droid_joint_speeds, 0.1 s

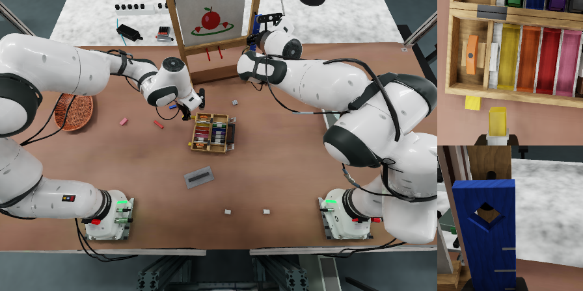R joints 69 37 -38 -102 57 191 -24, 725 -146 298, 85 18 -50, 21 -98 1, 30. L joints -3 19 -37 -128 22 142 33, 422 179 99, 2 1 -100, -100 0 -2, 17. Camera -58 18 928, 36 1 -93, 0 -100 -1

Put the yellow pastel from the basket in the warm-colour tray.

[0.00, 0.00, 0.00, 0.00, 0.00, 0.00, 0.00, 1.00, -0.16, 0.15, 0.02, 0.18, 0.06, -0.10, -0.01, 1.00]
